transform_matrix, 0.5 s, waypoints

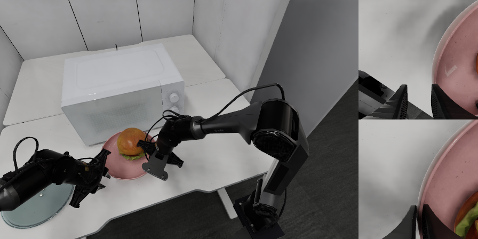R 247 -40 94, 21 24 -95, 60 74 32, 5. L 208 133 144, 19 -21 -96, 69 -66 28, 24. Camera -103 -9 724, 62 -21 -76, -32 -95 0
right matrix: -0.774 0.598 0.210 0.247 0.633 0.737 0.236 -0.040 -0.014 0.316 -0.949 0.094; gripper: 0.005
left matrix: 0.694 0.693 0.194 0.208 0.720 -0.663 -0.206 0.133 -0.014 0.283 -0.959 0.144; gripper: 0.024

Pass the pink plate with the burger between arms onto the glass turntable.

right matrix: -0.778 0.596 0.198 0.244 0.628 0.743 0.230 -0.037 -0.010 0.303 -0.953 0.090; gripper: 0.000
left matrix: 0.688 0.689 0.227 0.215 0.725 -0.649 -0.228 0.128 -0.009 0.322 -0.947 0.151
